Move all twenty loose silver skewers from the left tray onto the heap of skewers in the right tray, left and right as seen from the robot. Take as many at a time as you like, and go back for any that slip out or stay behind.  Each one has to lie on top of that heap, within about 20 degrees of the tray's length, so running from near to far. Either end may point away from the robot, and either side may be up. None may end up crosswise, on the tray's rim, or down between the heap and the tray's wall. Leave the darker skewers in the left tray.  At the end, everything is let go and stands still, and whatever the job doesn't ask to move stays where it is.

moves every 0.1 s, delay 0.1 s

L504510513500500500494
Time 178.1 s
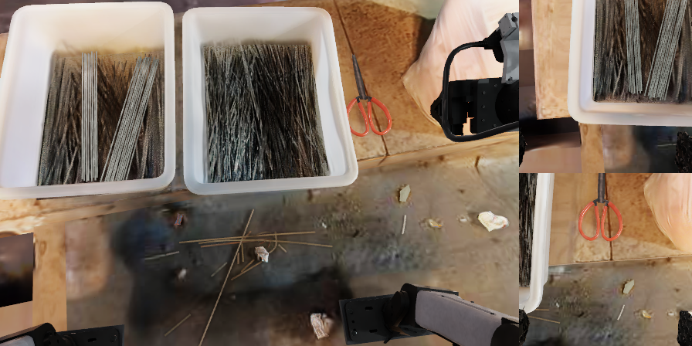C570 R583613318494589546599501511094 L408611299496587548599499510094

L508521526500499500494
L513536546500498500486
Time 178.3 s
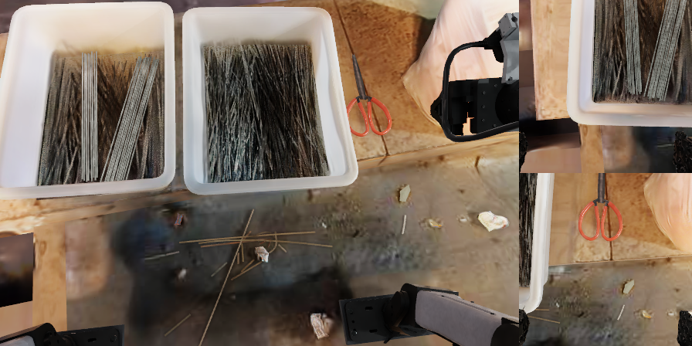C570 R583613318494589546599501511094 L409612300497587548600499509090

L513546561500496501489
L512549570502494501485
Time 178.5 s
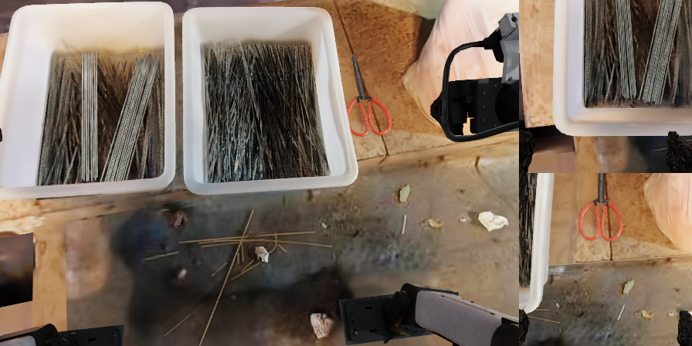C570 R583613318494589546599501511094 L412619306498589546600498507081

L511547574505493502490
L511545574506493502484
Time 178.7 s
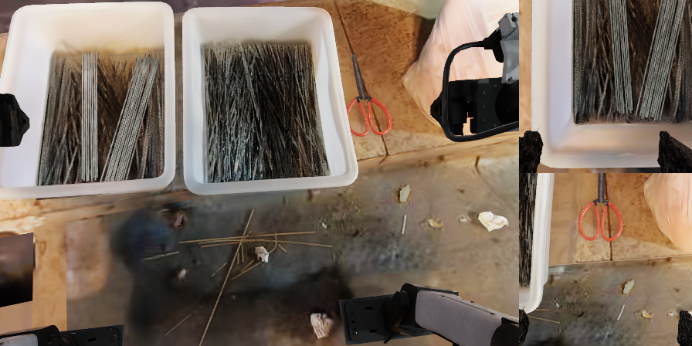C570 R583613318494589546599501511094 L415629316498590543600498508071

L512545574507493502489
L510552569506493502485
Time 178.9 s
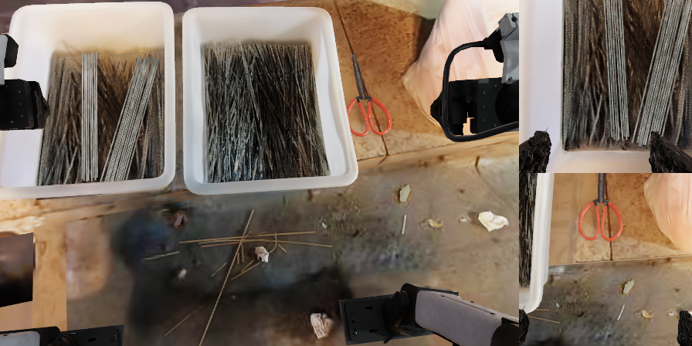C570 R583613318494589546599501511094 L418637327497590544600499509061

L509558563506493502490
L505561550505494501495
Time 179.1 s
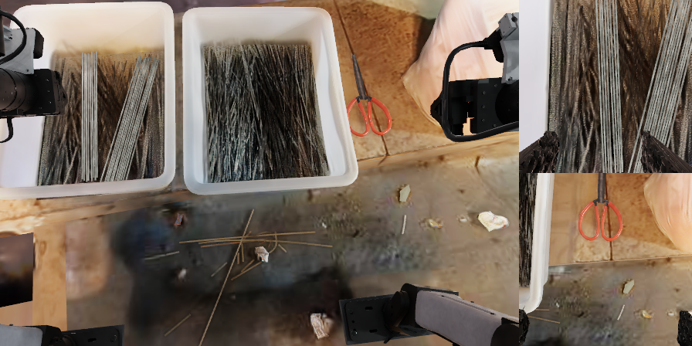C570 R583613318494589546599501511094 L420646337496590544599499511051

L503561541505495501500
L500551529506496501500
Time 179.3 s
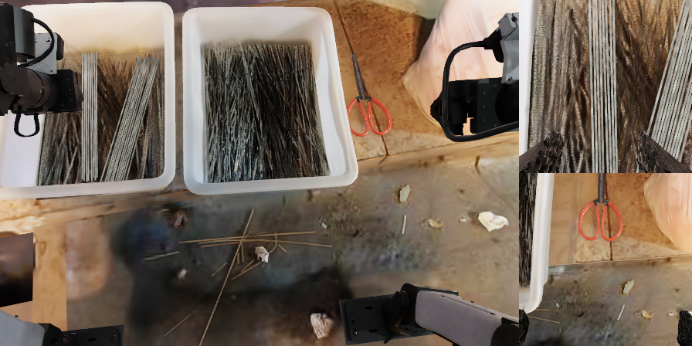C570 R583613318494589546599501511094 L421658343495590543599499512048

L499542523506497501500
L500527517506498501500
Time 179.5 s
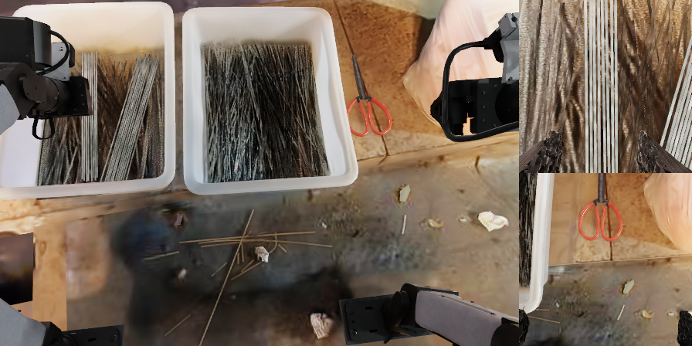C570 R583613318494589546599501511094 L421667346495590544599499514048

L500517514505498501500
L500509510504498501500
